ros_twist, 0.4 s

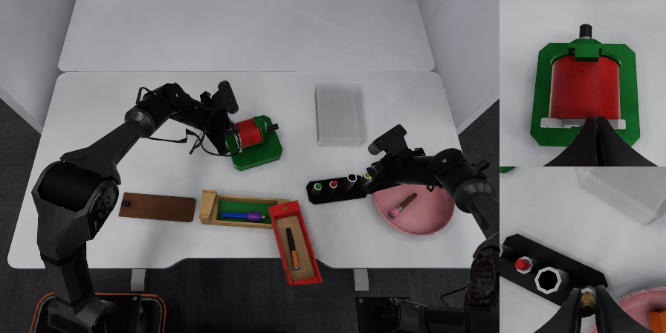R 327 -296 121, 39 29 -87, 57 -82 -2, 10. L 429 41 129, 18 -55 -82, -95 -31 0, 0. Camera -4 -4 876, 41 0 -91, 0 -100 0

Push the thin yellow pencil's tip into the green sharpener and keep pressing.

right_twist: {linear: {x: -0.001, y: 0.000, z: 0.089}, angular: {x: 0.00, y: 0.00, z: 0.00}}
right_gripper: {position: 0.000}
left_twist: {linear: {x: 0.007, y: 0.034, z: 0.010}, angular: {x: 0.00, y: 0.00, z: 0.00}}
left_gripper: {position: 0.000}
